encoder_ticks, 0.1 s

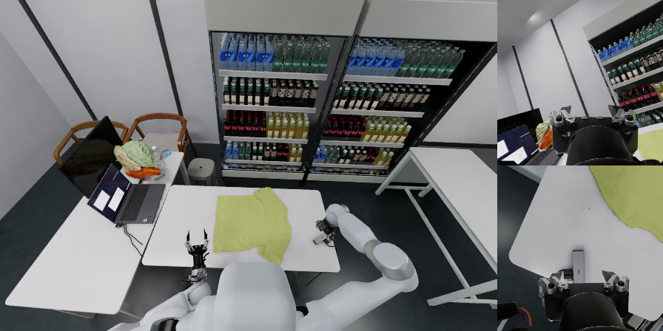R joints 73 33 -133 87 9 10 -49, 476 -480 112, 14 -12 -98, 88 47 7, 86. L joints 71 -37 15 -125 -7 1 -72, 433 239 246, 96 19 20, 25 -91 -33, 79. Camera -56 -5 1272, 68 -3 -73, -1 -100 3
2878,2418,530,3037,2148,2167,1485,86,2854,1623,2213,624,1972,2061,1229,79

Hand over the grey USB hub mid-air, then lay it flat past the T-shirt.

2891,2413,527,3042,2146,2167,1480,87,2854,1623,2213,624,1972,2061,1229,79
